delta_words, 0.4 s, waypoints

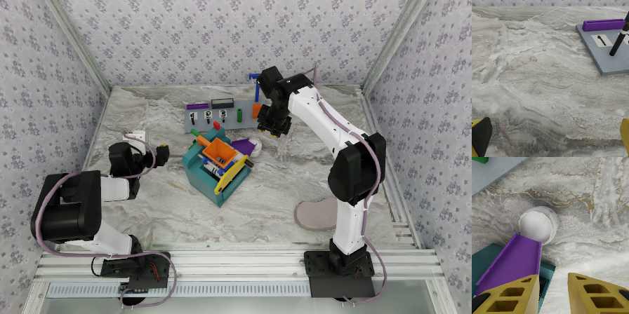R 100 688 498, -12 97 19, 92 18 -35, 19. L -312 774 497, 12 44 89, 99 -7 -10, 93. Camera 855, -1 86 50, 100 1 0

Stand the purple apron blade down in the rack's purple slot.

R left 30 down 2 near 18 tipnear 12 cw 3 tipleft 2 close 1
